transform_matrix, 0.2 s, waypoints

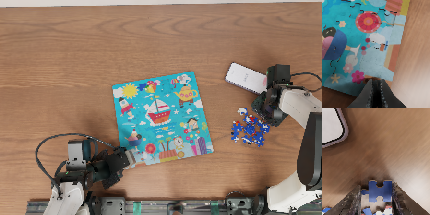R 304 -311 17, 11 -17 -98, -71 -71 4, 33. L 138 157 20, 28 -59 -75, -90 -43 1, 0. Camera 27 30 890, 33 1 -95, 0 -100 -2
right matrix: 0.699 -0.706 0.113 0.304 -0.686 -0.707 -0.171 -0.311 0.201 0.042 -0.979 0.017; gripper: 0.033
left matrix: 0.329 -0.902 0.281 0.138 -0.678 -0.433 -0.594 0.157 0.657 0.005 -0.754 0.020; gripper: 0.000

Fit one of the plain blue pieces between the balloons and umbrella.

right matrix: 0.686 -0.707 0.172 0.313 -0.685 -0.707 -0.177 -0.311 0.247 0.004 -0.969 0.036; gripper: 0.030
left matrix: 0.356 -0.898 0.259 0.130 -0.704 -0.439 -0.558 0.162 0.615 0.017 -0.788 0.011
